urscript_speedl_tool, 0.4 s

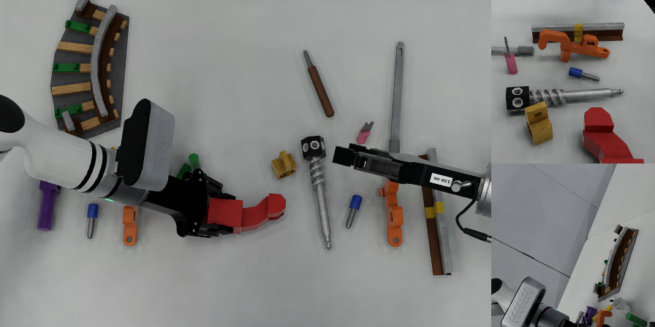R 122 593 235, -90 25 36, 40 83 40, 58. L -31 746 210, 70 71 -6, -7 -1 -100, 38. Camera 790, 0 93 35, 100 0 0

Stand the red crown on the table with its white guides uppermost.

speedl(in_tool([0.000, 0.000, 0.000, 0.00, 0.00, 0.00]), a=5) # right
rq_move(17) # right
speedl(in_tool([0.002, -0.001, -0.001, 0.00, -0.01, -0.01]), a=5) # left
rq_move(255) # left
